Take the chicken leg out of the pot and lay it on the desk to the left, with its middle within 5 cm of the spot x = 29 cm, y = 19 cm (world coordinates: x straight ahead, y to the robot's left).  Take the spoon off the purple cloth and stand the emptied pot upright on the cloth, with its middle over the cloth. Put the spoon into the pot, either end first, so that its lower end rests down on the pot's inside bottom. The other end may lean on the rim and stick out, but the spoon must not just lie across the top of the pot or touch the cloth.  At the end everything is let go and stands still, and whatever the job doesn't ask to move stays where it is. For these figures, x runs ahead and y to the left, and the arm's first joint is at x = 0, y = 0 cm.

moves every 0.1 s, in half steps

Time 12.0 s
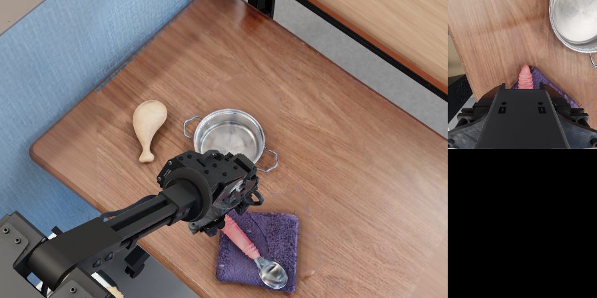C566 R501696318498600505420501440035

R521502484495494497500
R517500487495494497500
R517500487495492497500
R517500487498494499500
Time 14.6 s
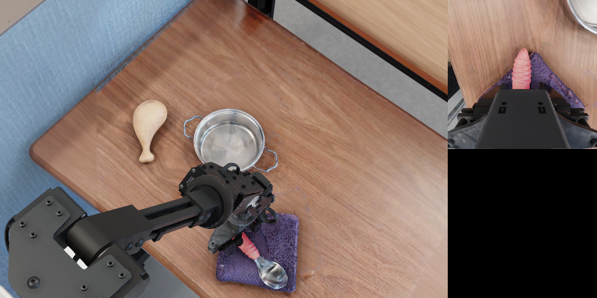C566 R506704315499600500425500434035

R494506500
R494504500
R494504500
R494504500
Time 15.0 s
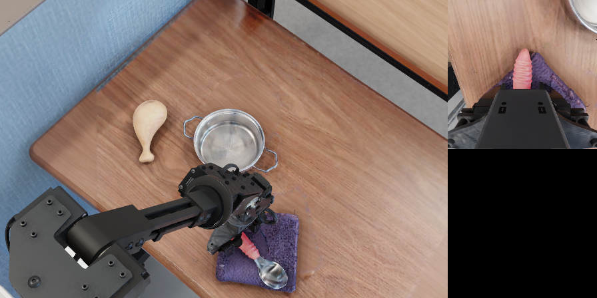C566 R505704315499600500425499434035

R496504499
hold
hold
hold
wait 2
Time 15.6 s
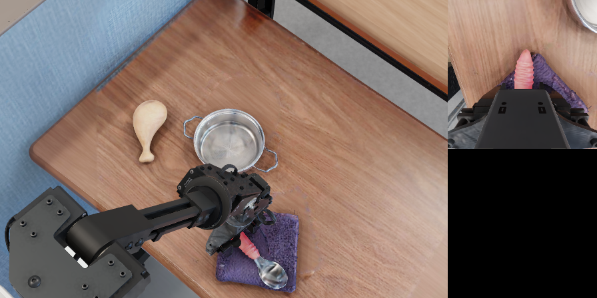C566 R505704315499600500425500434035

R500500500500500500465
R500500500500500500465
R500500500500500500478
R500500500500500500481
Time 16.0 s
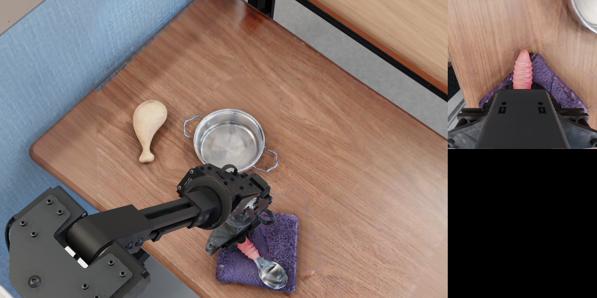C566 R505704315499600500425500434019

R500500500500500500481
R500500500500500500481
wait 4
R502476501
R503450503
R528448522504510499490
R554454542505518497490
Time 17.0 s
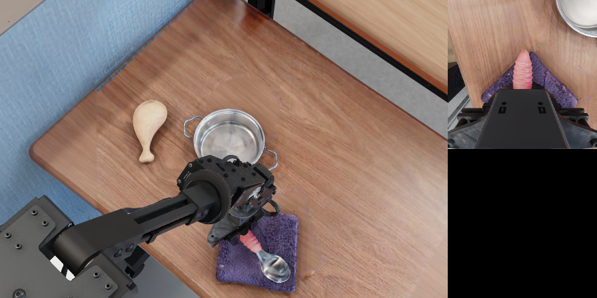C566 R507698317499600500423500436019

R547470538504516499490
R548488533502516501490
R557496537502518501490
R559498539502518501490
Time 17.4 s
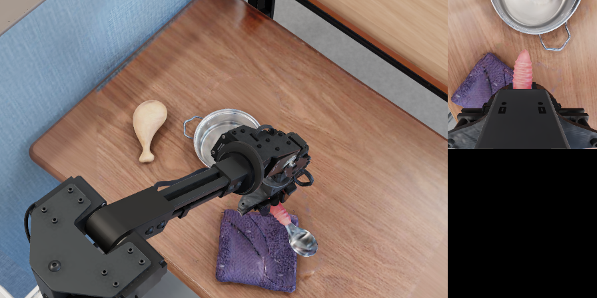C566 R517696325500600502417501444019

R557502539503520503490
R560504541503520503490
R557504537503518503490
R539520523503516503490
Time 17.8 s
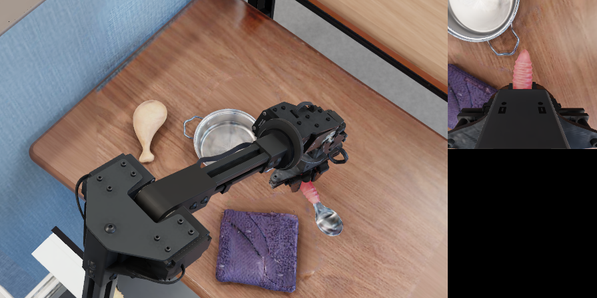C566 R526697333499600503411500453019

R526530512502514501490
R516532506500512502490
R517524508502510500490
R514512507504508499490
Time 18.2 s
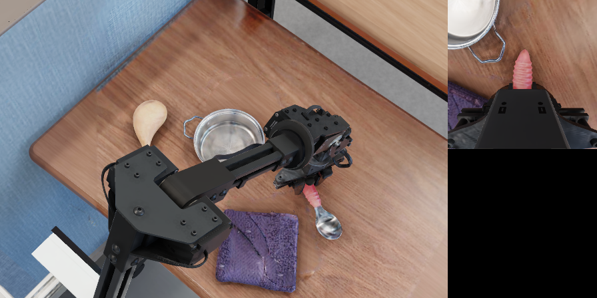C566 R528704334496600501409497459019

R511510503504506499490
R509508502504506499490
R509510502
R508510500
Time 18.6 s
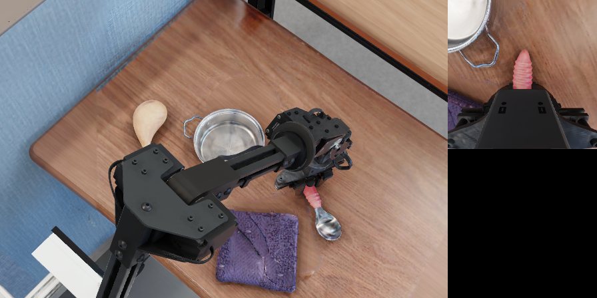C566 R528706334497600502408498460019

R508512500
R506510500
R506504499
R506502499
R508502500
R508500500
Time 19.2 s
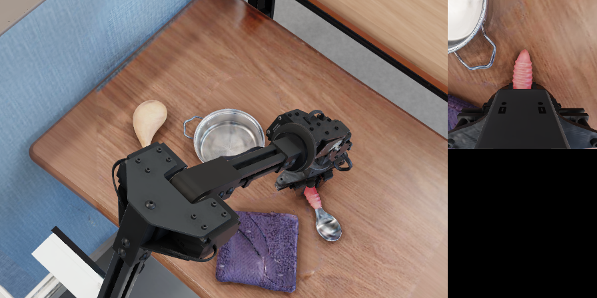C566 R529707334497600503408499461019

R506500500
R506502500
R504502499
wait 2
R502500500500502500515
